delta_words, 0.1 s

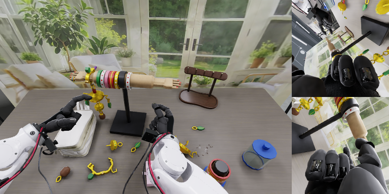R 30 442 421, -40 -48 78, -28 -75 -60, 33, tips -22 -130 206, -9 -165 201, -10 -117 108, 4 -115 106, 15 -113 96. L -214 432 352, 99 -4 -13, 13 8 99, 93, tips -66 102 194, -46 217 193, -8 129 111, 4 125 97, 20 119 86. Camera 690, -1 68 73, 100 1 0

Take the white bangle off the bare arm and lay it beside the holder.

R left 87 up 16 near 25 tipnear 6 ccw 6 tipleft 7 open 3t500500500i500500500 L right 0 tipaway 0
